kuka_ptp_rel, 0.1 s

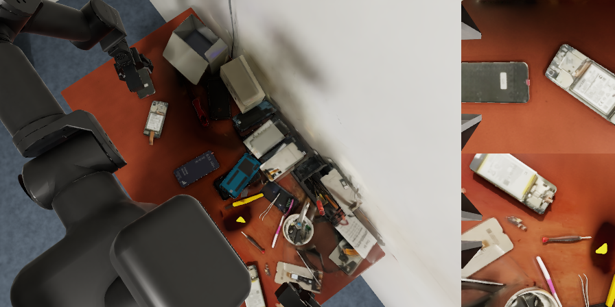R joints 58 -58 -16 -134 23 14 65, 168 -308 128, -4 28 -96, 99 16 0, 23. L joints 10 101 -51 -91 -6 -14 -25, 183 587 94, 0 0 -100, -97 24 0, 81. Camera 187 28 1048, 10 13 -99, 81 -59 0

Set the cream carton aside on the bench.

R: GRIP(24.2)
L: GRIP(83.4)
